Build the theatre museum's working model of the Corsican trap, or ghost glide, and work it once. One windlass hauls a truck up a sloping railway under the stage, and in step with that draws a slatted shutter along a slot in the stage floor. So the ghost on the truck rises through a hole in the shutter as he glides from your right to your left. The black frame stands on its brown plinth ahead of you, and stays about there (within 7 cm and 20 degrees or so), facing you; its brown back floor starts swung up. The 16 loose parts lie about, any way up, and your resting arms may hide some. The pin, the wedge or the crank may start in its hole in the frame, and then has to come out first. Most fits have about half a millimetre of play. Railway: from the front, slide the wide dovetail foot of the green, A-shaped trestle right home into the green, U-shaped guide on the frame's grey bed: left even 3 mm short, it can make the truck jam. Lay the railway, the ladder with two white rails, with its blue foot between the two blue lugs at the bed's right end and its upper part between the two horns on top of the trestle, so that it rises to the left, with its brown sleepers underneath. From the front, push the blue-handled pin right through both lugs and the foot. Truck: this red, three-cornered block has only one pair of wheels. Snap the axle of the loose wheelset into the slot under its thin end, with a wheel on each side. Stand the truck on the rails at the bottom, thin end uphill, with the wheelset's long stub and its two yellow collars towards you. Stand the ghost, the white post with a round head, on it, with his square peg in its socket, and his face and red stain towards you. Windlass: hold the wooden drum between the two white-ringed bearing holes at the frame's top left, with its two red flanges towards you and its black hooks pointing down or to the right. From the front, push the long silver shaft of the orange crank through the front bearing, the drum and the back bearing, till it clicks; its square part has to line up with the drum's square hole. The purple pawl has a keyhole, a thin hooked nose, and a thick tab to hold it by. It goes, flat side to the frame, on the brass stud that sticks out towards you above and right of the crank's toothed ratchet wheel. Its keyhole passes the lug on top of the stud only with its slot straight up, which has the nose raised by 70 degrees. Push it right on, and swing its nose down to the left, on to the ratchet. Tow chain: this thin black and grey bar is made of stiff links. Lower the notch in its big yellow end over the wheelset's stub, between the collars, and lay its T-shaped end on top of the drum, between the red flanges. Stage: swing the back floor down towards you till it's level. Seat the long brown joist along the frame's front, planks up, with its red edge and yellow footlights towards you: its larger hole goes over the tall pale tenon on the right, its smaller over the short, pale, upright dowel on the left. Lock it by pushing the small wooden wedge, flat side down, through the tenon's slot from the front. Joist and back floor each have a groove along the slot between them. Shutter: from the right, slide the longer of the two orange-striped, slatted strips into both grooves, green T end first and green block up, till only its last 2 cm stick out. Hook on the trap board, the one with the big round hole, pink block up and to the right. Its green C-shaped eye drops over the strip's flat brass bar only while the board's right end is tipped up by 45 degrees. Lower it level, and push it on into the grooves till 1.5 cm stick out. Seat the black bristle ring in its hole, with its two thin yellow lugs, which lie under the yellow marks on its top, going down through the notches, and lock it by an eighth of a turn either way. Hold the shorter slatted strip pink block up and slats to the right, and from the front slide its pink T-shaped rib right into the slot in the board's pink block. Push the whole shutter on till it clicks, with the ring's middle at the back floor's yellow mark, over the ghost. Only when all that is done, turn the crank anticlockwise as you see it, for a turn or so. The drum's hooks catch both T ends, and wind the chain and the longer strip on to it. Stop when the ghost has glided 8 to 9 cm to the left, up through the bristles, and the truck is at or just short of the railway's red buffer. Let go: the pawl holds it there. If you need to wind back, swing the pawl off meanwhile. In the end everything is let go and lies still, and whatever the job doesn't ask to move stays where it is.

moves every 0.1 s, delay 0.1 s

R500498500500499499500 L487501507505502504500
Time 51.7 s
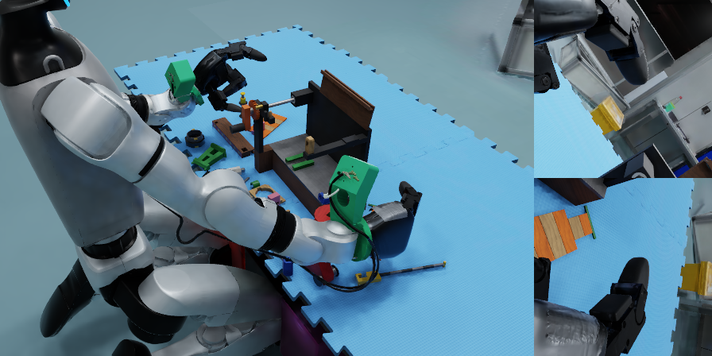C538 R545634415489517598598486514095e491609378 L498620479587512453460573445096e424620458

R500496500499498498500 L473502513511504507500
R500495499499498498500 L473500513511504507500
R501494499499497497500 L471499510510505506500
R501493499499497496500 L467502508509506508500
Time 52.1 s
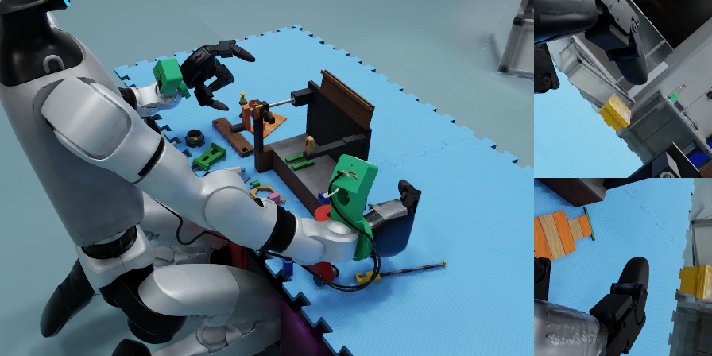C538 R545633415486518597597484517095e491609378 L490622483583527450450575456096e418619461

R501495498499498497500 L469501509508505507500
R500495499499498497500 L468500506508507508500
R501493499499497497500 L465501506509508510500
R501493499499498497500 L469500506507506508500
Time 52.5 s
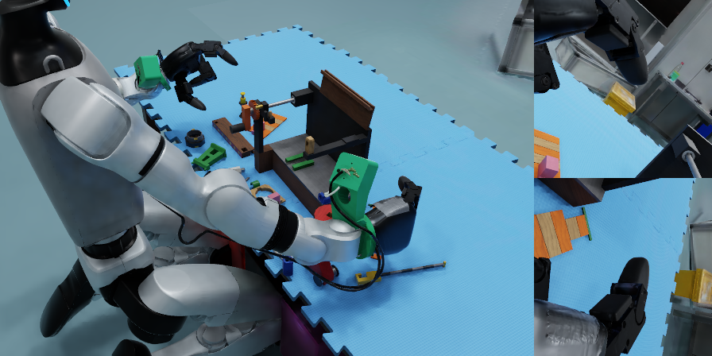C538 R545632414484520597596482520095e491608377 L478624485573543447436571470096e410616464

R501492499499498496500 L469499503507506509500
R501491500499497496500 L465499502507507511500
R501494499499498498500 L473498503506505508500
R501494498499497497500 L474496502505506508500
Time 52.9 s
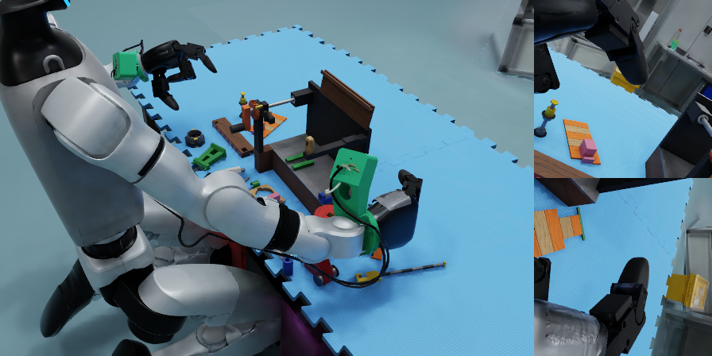C538 R545630414481522596595479523095e492608377 L467626485561557445425564483096e402611467

R500492499499496496500 L469497501506508511500
R499489498497494494500 L462496500507510515500
R498487498497492493500 L463494499506510515500
R496480498495489489500 L468493498505509513500
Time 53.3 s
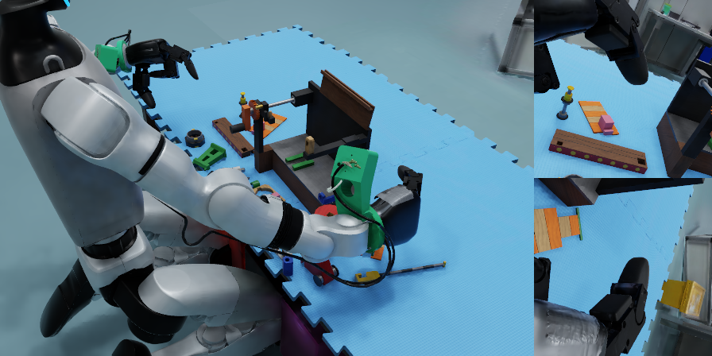C538 R544627414476526594592475531095e493607376 L456627483542571443413549498096e396605469

R494478497494487488500 L473493499504508511500
R492475497493484486500 L479492499503507509500
R492476497492484487500 L481493500502505508500
R490479497491484487500 L485494500502504506500
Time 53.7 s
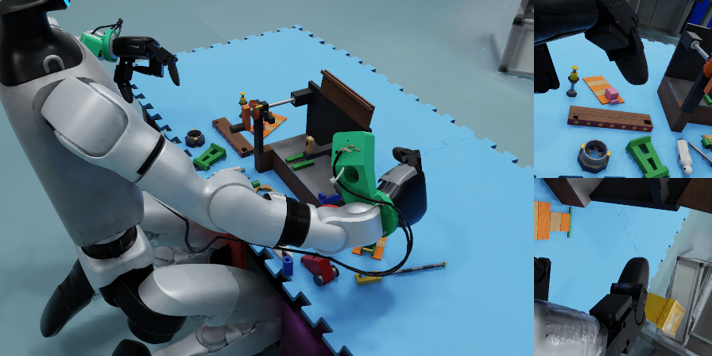C538 R542620413464537585581466549095e494605373 L447626482525578442407536510096e392599470

R489479497490484487500 L487494501502503505500
R488479496490483487500 L492494503
R488480496490483488500 L496495504
R487482495489484489500 L499496505
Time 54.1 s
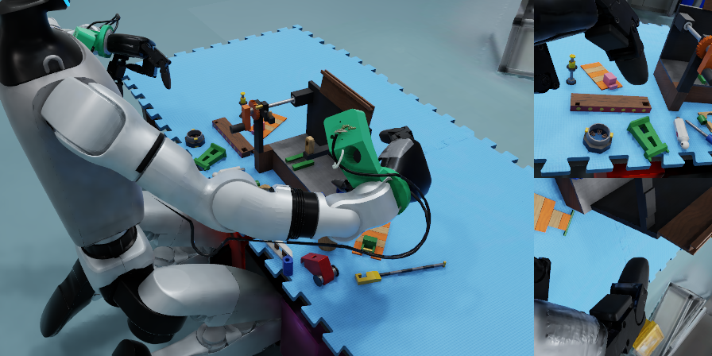C538 R538615411454553571564464568095e495602371 L444625481518580442406531514096e390596471

R486484494489484489500 L499496505
R486485493488484489500 L499496505
R487487492488485490500 L499496505
R487487491488485490500 L499496505
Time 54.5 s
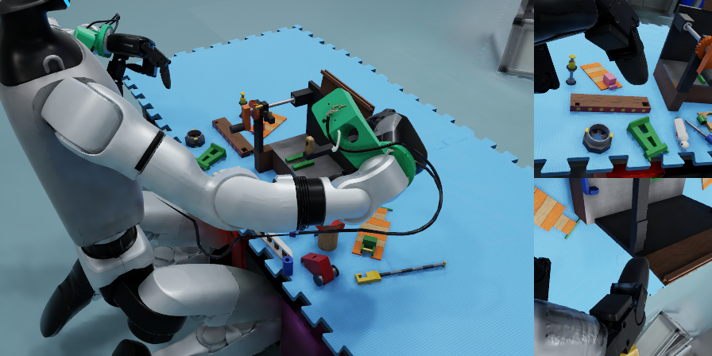C538 R533611409448569551544470585095e496600369 L444625481518580443406532514096e390596471

R486487490487485491500 L499498504
R486488489487485491500 L499499502
R487489488487486491500
R487490488487486492500
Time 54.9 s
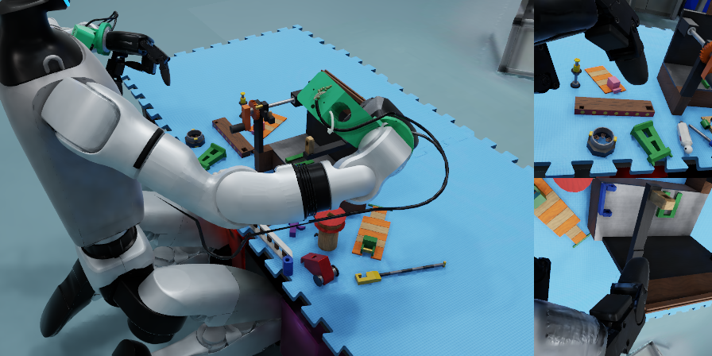C538 R528608405448581527525484596095e497597367 L444624482519580443406532512096e390595471

R487490487486486493500
R487490486486487493500
R488491485486487493500
R489491485487488494500
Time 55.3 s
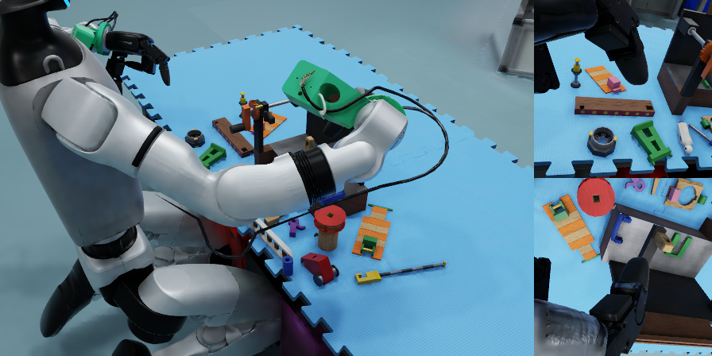C538 R523606400453588501507503600095e497595366 L444624482519580443406532513096e390595471

R491492487489490496500
R493493489492492497500
R496494493496496498500
R497494494498497498500
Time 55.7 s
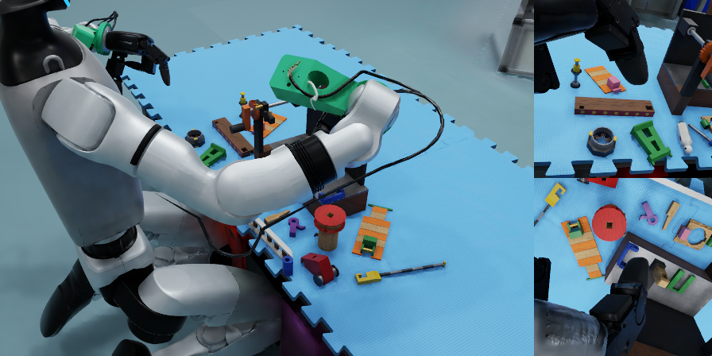C538 R520606396457588483496517598095e498593364 L444624482519580443406532513096e390595471

R497493494498497498500e500491492
R496494493496496499500e500489491
R496494494496496499500
R495495496497496499500
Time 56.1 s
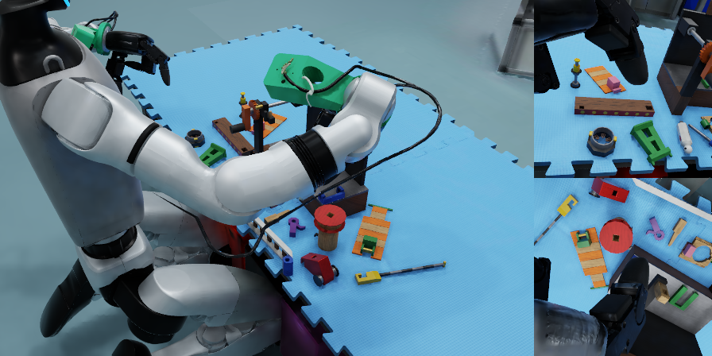C538 R519605394460588474492525596095e498591362 L444624482519580443406532513096e390595471

R498495497
R500494498
R501495499
R501495500503501500500
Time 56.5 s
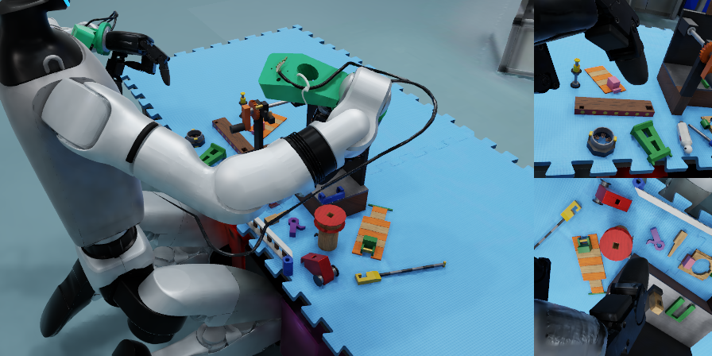C538 R518605393462587469489529595095e498590362 L444624482519580443406532513096e390595471

R501495500504501500500
R501495500504501500500
R501495501503501500500
R501497500
hold
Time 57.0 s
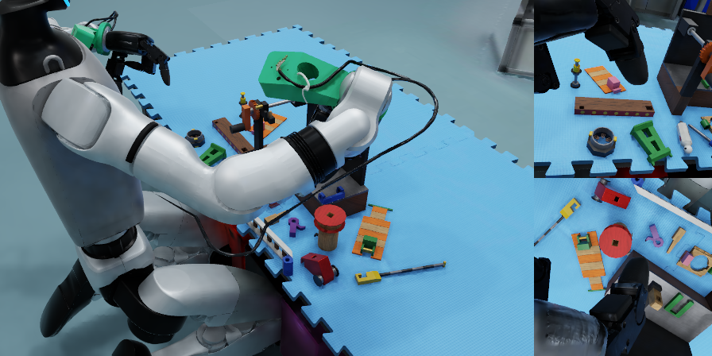C538 R519604393462588471489527596095e497590362 L444624482519580443406532513096e390595471

hold
hold
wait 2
R501501497501505505500 L514498506503501502500
R501503493502511509500 L527496512507501504500
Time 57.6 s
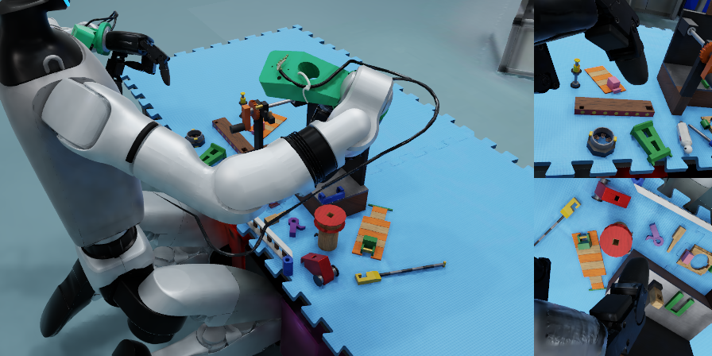C538 R519603392461588472490526596095e497590361 L445623483520580444406533513096e391595472

R501503493503511509500 L525499510507501505500
R502503492503512509500 L523501510508500507500
R502503492503513510500 L527497512509500507500
R502503492502511508500e496496490 L524496510508500506500
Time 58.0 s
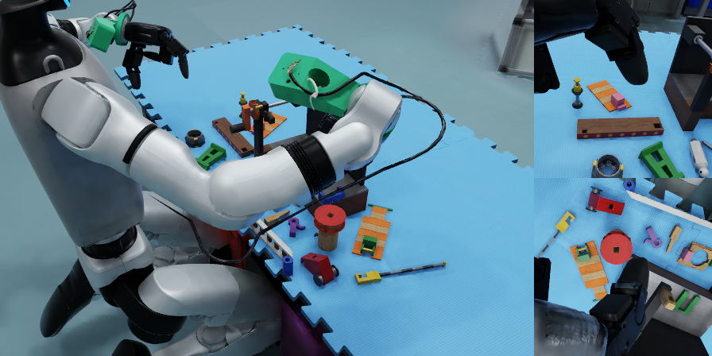C538 R519604390449584480500523597095e496590359 L455621486517585451406529516096e396595475

R502503492502512509500e496495490 L523495511508499506500
R503504491502513510500 L526492513510498506500
R502505494502511509500 L522492511509499504500
R503504492502512509500 L510499505505499504500
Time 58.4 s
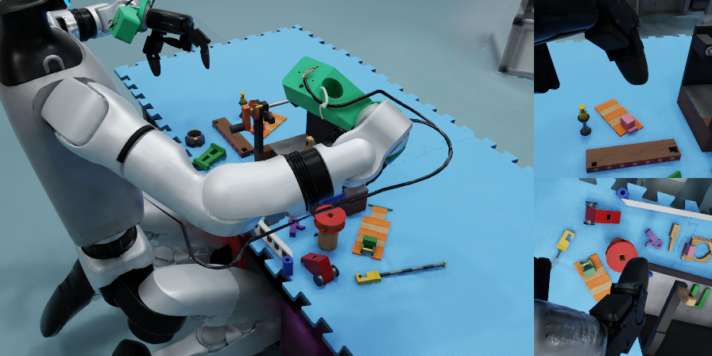C538 R520605387437578493514521597095e495589355 L465617491514591462404522518096e403594478

R504504489502515510500 L501503501502500503500
R505503486503518512500
R506503485503519512500
R507503485503520511500
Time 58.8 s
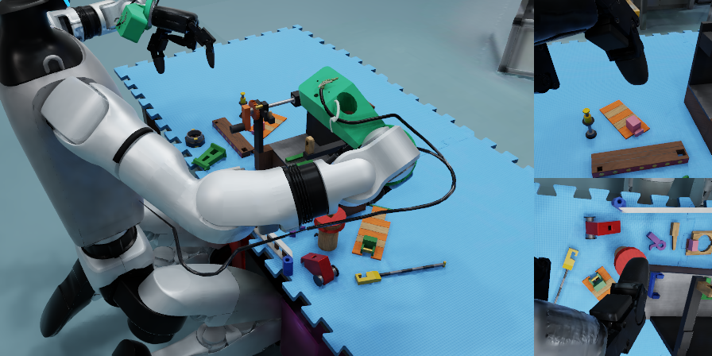C538 R521606383428569507529521593095e493590353 L465618491512592462404520518096e404594479

R507503484503520511500
R507503484502520510500
R508503483502520510500
R508503482502521510500
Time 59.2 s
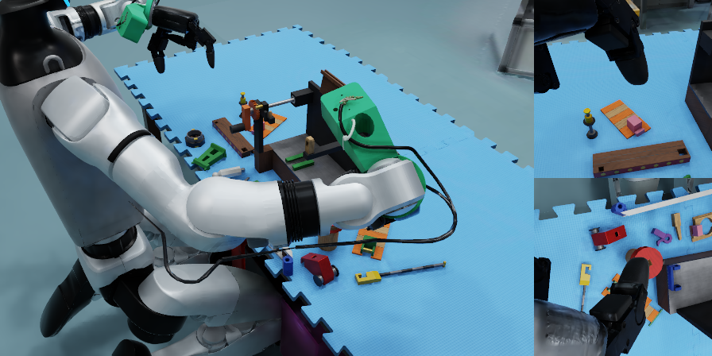C538 R523607378424560526547523585095e491589350 L466618491512592463404519519096e404594479

R508503481502521510500
R507503481501520509500
R507502482500518507500
R504502488500512505500
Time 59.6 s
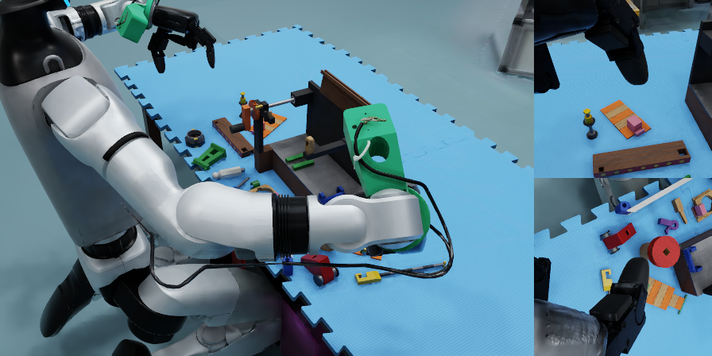C538 R525608372427551545563527573095e489589348 L466618491512592463404519519096e404594479

R504502489500510504500
R503502489500509504500
R502503489499508503500
R502502490499508503500
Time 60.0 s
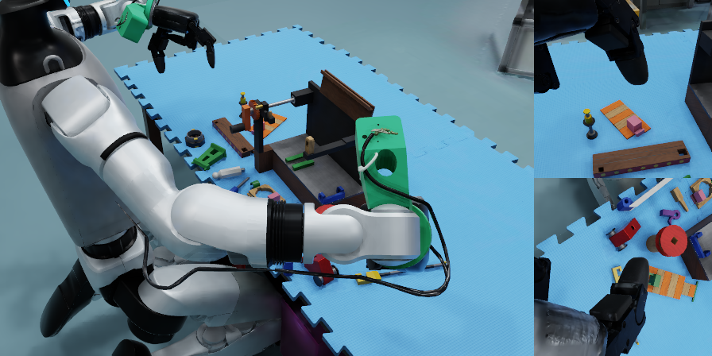C538 R526608369430548553569529566095e488589346 L466618491512592463404519519096e405594479

R502502491499508503500
R502502492499507503500
R502502491499507503500
R502502490499507503500
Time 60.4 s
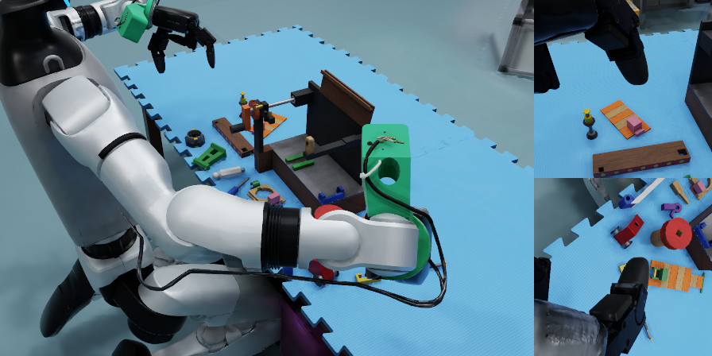C538 R527608367432545558573531561095e487588345 L466618491512592463404519519096e405594479

R501502492499505502500
R500502495499503501500
R499502496
R499503497
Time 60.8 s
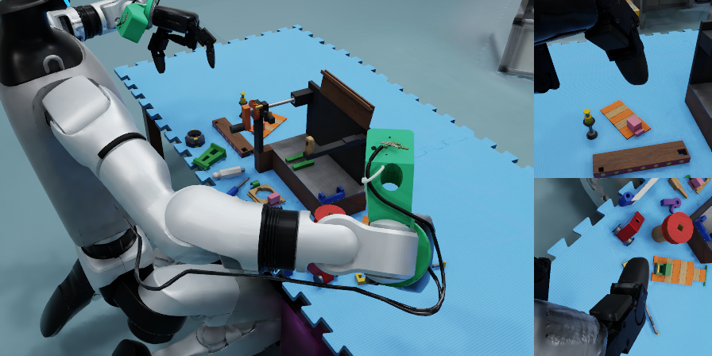C538 R528608366434544561575531558095e487588345 L466618491512592463404519519096e405594479

R499502497
R499502497
R499502498
hold
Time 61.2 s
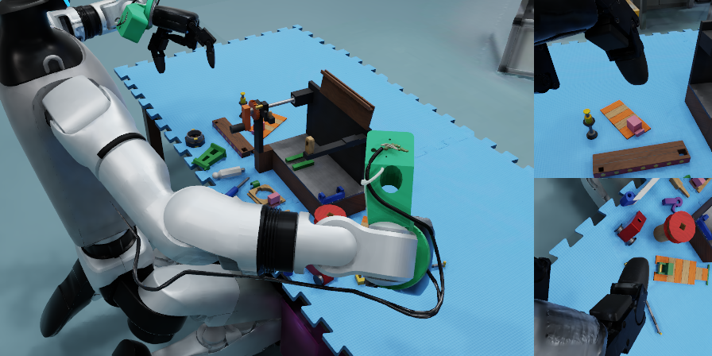C538 R527608365435544561575532557095e487588345 L466618491512592463404519519096e405594479

hold
hold
R501507506500500501500 L503506486498504499500
R501513512502500501500 L505512473497509498500
R501517515 L506515466496511497500
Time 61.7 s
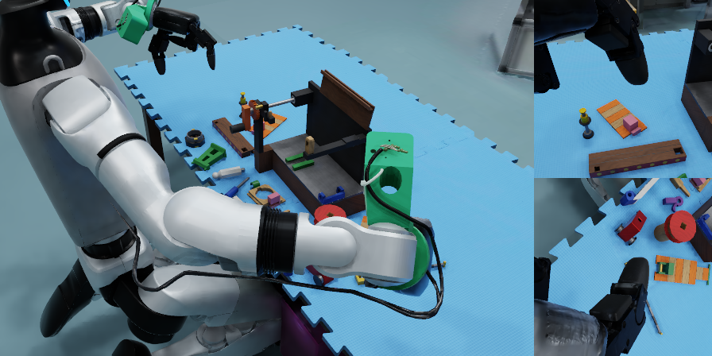C538 R528610367435544562575531558095e487589345 L466620487511591461405521523096e404596478

R500515513502500502500 L505512468497510497500
R500511510 L503509472497508497500
R500509508 L502507477498507498500
R500508507501500501500 L502505481498505498500
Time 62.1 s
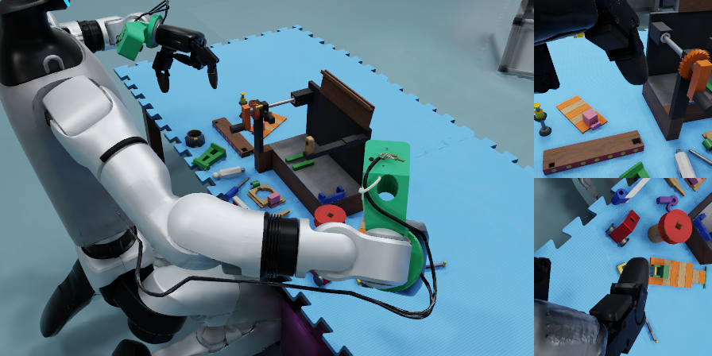C538 R528614370434542563575531558095e487592346 L468623477509590456408525532096e404599477

R500507506 L502505485498505499500
R500506505 L501504487498504499500
R500505504 L500504490499503499500
R499506505501500501500 L500502494
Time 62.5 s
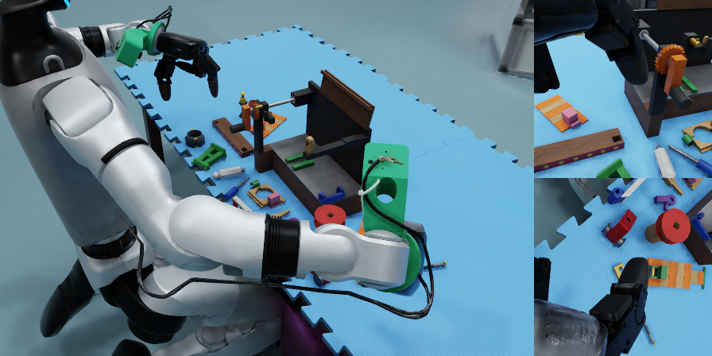C538 R528615372434541563575531558095e487593347 L468624473509589455410527535096e404600476

R499506507 L500502497
R499507508 L500501498
R500506508502500501500
R499505505
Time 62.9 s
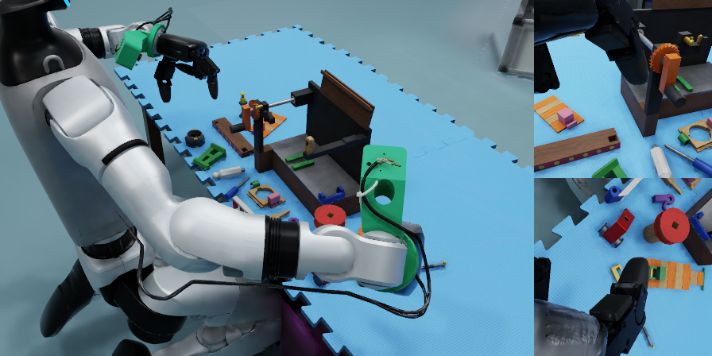C538 R528617374435541564575530558095e487594347 L468624472509589455411527536096e404601476

R499503503
R500502501
R500501502
R500501502
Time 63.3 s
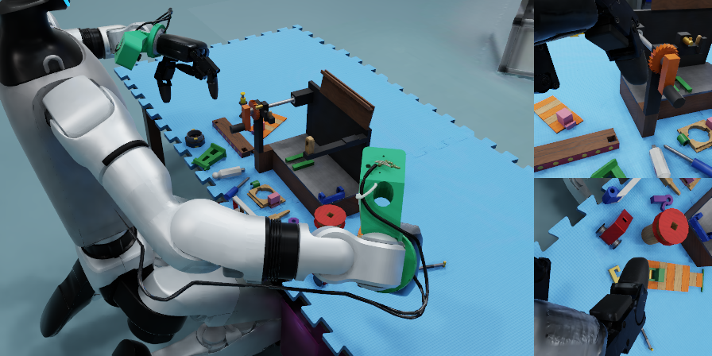C538 R528618374434540564575530558095e487594347 L468624472509589455411527536096e404601476

R500501502
hold
hold
hold
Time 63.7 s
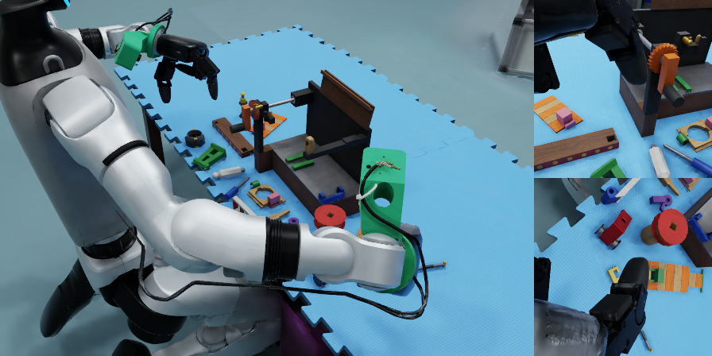C538 R528618374434539564575530559095e487595348 L468624472509589454411527536096e404601476

hold
L506514501505502501460
L513527501511504501460
L514531501512504502463
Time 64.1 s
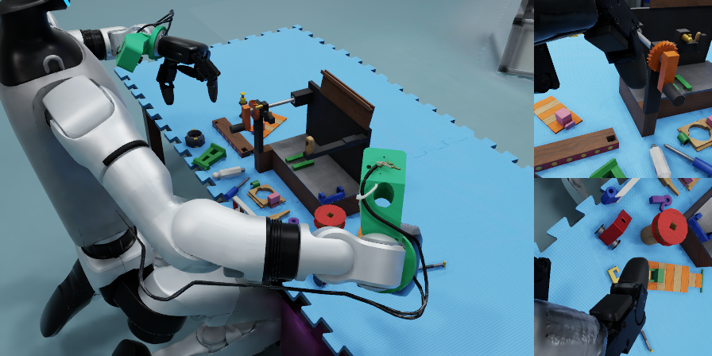C538 R528618374434539564575530559095e487595348 L470626472509590457411527538080e405602476

L511534502515506503478
L511534502516508502489
L507526501513507502500
L504524501512508503500
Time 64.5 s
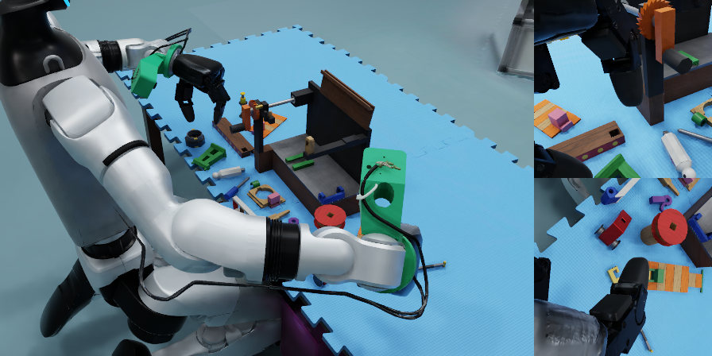C538 R528618375434539564575530559095e487595348 L475638472505596473415518549052e413606475

L504522500512509502500
L504517499509508501500
L502516500508507502500
L502514501508508501500
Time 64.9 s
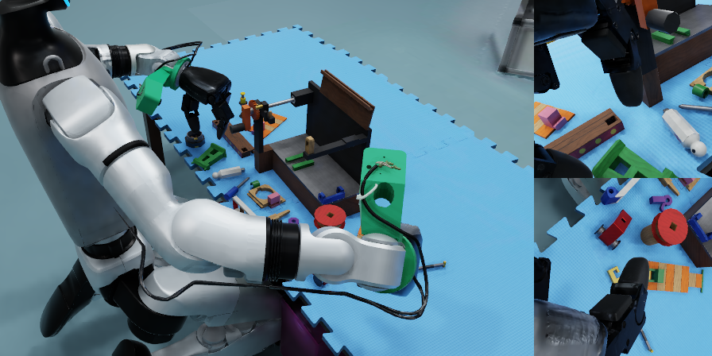C538 R528618374434539564575530559095e487595348 L476645472502599484419511558052e416607475

L502511500507507501500
L501510500507506501500
L501509500506506501500
L502508500506506501500
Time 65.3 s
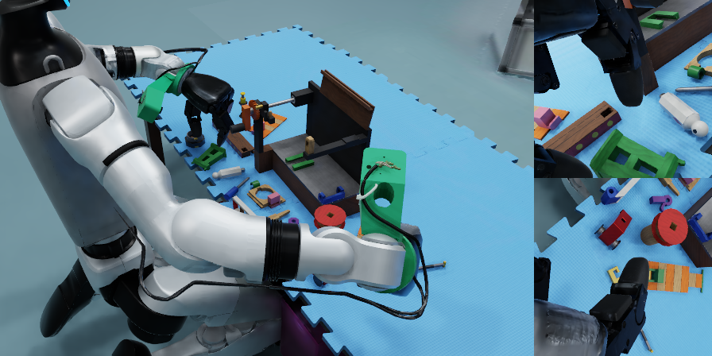C538 R528618374434539564575530559095e487595348 L476648472500600492424505565052e419607475

L501507500505505501500
L502507500505506501500
L502507501505507501500
L501508501506507501500
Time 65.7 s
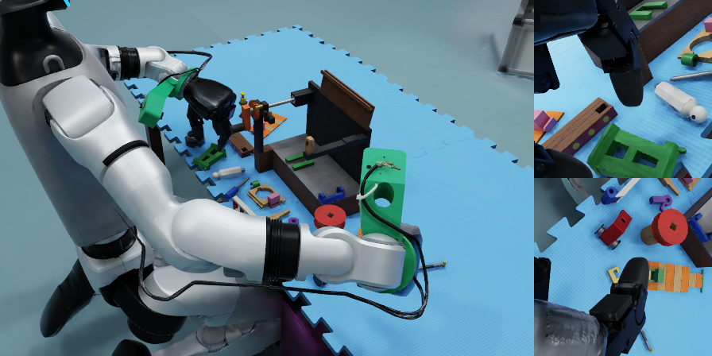C538 R528618374434539564575530559095e487595348 L477651472499600498428501570052e420607475

L500505500504504501500
L501502500
L502499499
hold
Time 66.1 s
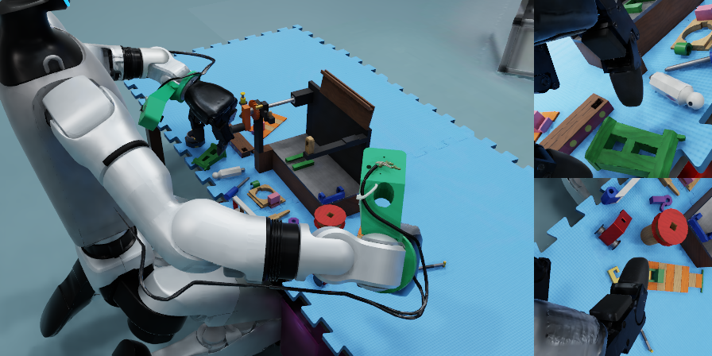C538 R528618374434539564575530559095e487595348 L477652472498600501431498572052e422606475

L502499500
hold
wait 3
L501505500
L500509501
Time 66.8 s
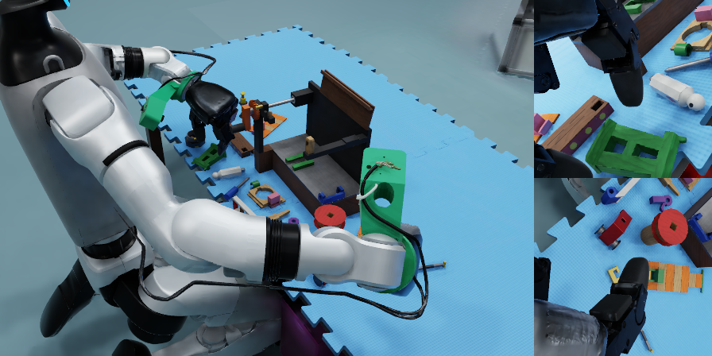C538 R528618374434539564575530559095e487595348 L477652472499600501431498572052e422606475

L500509501
L499508502
L500508501
L500507501
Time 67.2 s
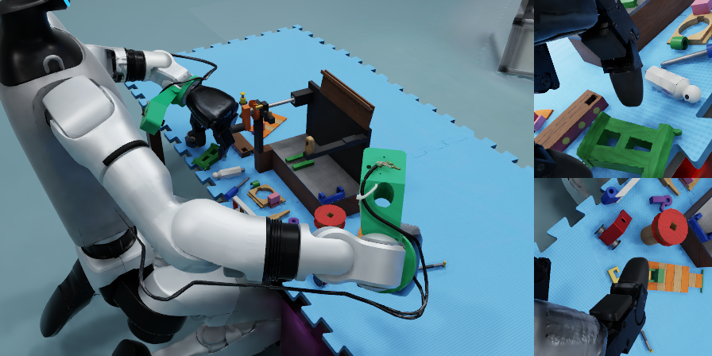C538 R528618374434539564575530559095e487595348 L477655472499600501431498573052e423607474

L500507501
L500507501
L500507501500500501489
L499505501500500501489
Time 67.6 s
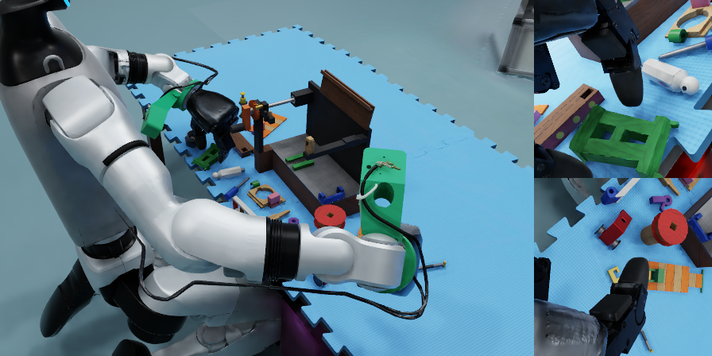C538 R528618374434539564575530559095e487595348 L477658472498600501431498573050e424607474

L499504501500500501491
L499503500
L499503500500500500460
L500501500500500500460
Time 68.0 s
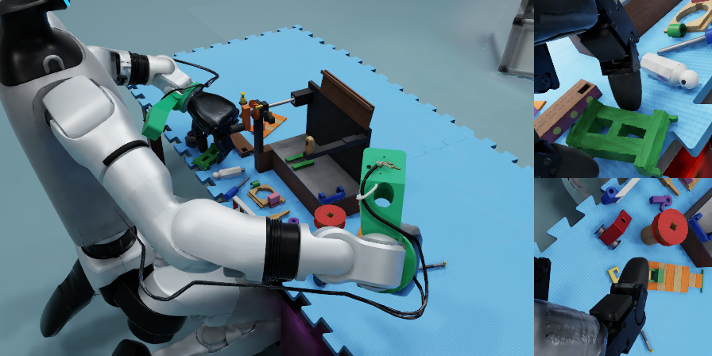C538 R528618374434539564575530559095e487595348 L477658472498600501431498573035e425607474

L499501500500500500469
L499501500500500500469
L499501500500500500469
hold
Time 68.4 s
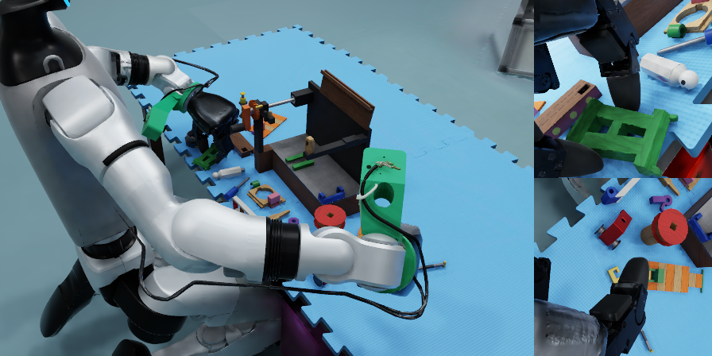C538 R528618374434539564575530559095e487595348 L477658472498600501431498573035e425607474

hold
hold
hold
R501506505493497497460 L499493500
R501513511485494494460 L499486500
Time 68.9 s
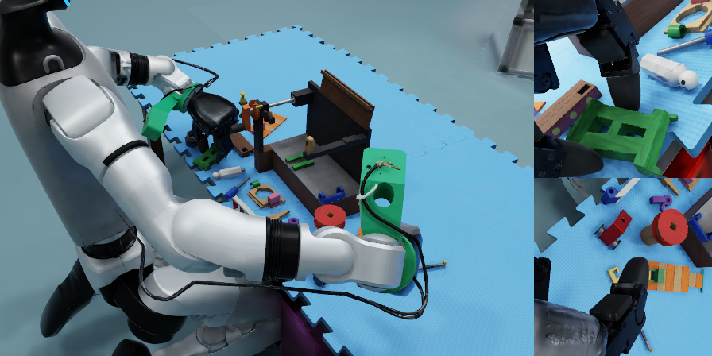C538 R528618375434541563575531558087e487595348 L477658472498600501432498573035e424607474

R502518514480493491460 L506477501498497497490
R502518514480493490460 L514471503497494492490
R503516512481493488468 L519471506496491490490
R503515512481492487479 L521472508496489489490
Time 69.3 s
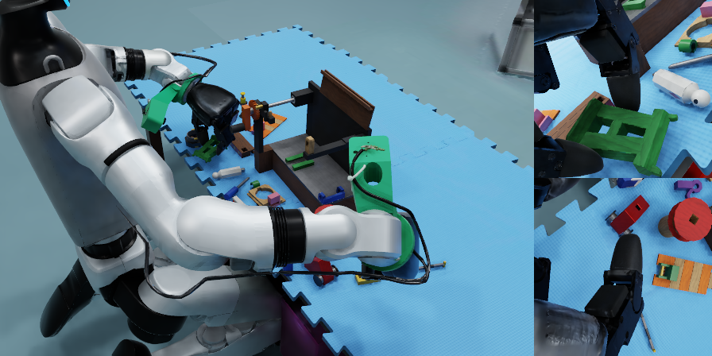C538 R529624380435560546573536558039e488594349 L479652473502600500428501569035e423607475

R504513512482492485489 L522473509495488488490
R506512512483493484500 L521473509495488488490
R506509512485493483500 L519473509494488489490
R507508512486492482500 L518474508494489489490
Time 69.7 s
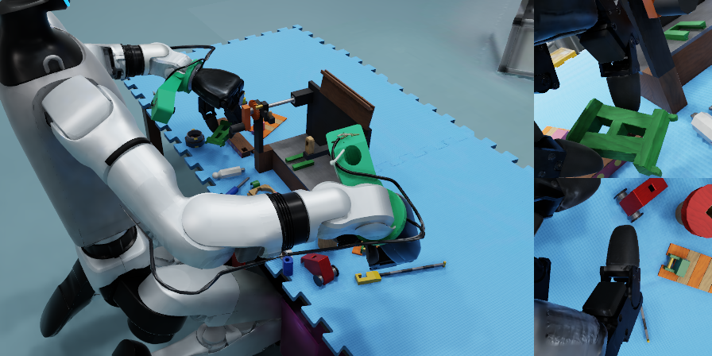C538 R530629384443578525574535558030e489594350 L485644476513599497420512559030e422607475

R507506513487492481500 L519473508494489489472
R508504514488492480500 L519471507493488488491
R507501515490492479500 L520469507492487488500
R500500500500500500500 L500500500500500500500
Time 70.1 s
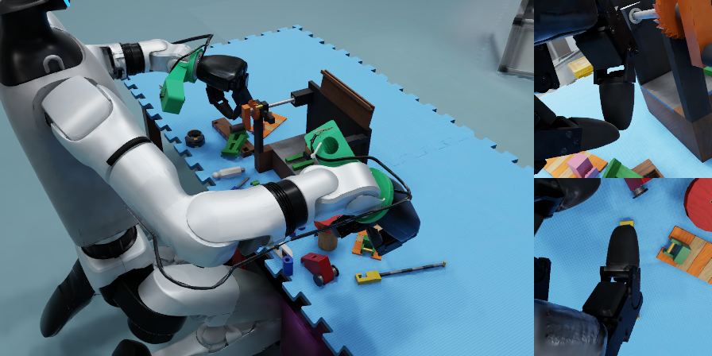C538 R532631388460591508574528561030e489595350 L491637479525597492415525546000e422607474

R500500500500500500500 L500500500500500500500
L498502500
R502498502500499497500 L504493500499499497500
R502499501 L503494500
